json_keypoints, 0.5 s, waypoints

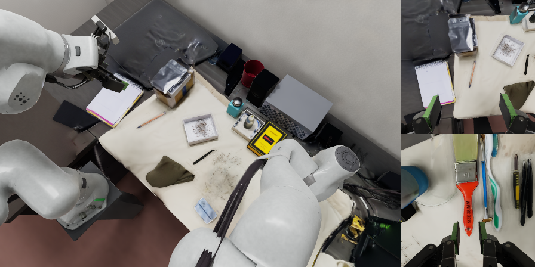R 544 -261 70, -7 2 -100, -26 -96 0, 31. L 344 353 384, 44 -1 -90, -3 -100 -1, 87. Camera 224 -91 987, 24 22 -94, 67 -74 0
{"right": {"points": [552.0, -263.1, 189.5, 550.9, -236.1, 69.8, 537.4, -285.4, 69.7]}, "left": {"points": [291.2, 354.2, 491.6, 342.3, 299.6, 383.5, 345.9, 406.8, 384.2]}}

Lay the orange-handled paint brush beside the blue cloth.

{"right": {"points": [552.5, -261.2, 154.3, 551.7, -234.2, 34.6, 538.4, -283.7, 34.5]}}
